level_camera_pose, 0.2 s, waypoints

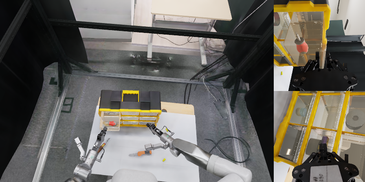R 101 1154 381, -63 40 66, -28 -92 29, 0. L -167 1056 319, 37 0 93, 0 -100 0, 13. Camera 1346, 2 87 49, 100 -2 0
R525789345437540566472408529000 L458764330537500593500400500013

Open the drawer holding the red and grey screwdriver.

L458764330537500593500400500027
